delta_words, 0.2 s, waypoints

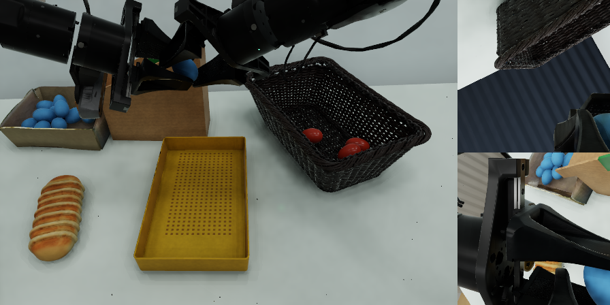R -60 198 386, -79 55 28, 62 69 37, 48. L -64 206 391, 86 45 23, 1 -46 89, 31. Camera 416, -2 66 75, 100 2 0

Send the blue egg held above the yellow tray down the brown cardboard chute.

R right 40 up 10 near 10 tipnear 2 ccw 1 tipright 6 open 1 L left 15 up 15 away 25 tipaway 8 cw 6 tipleft 10 close 31
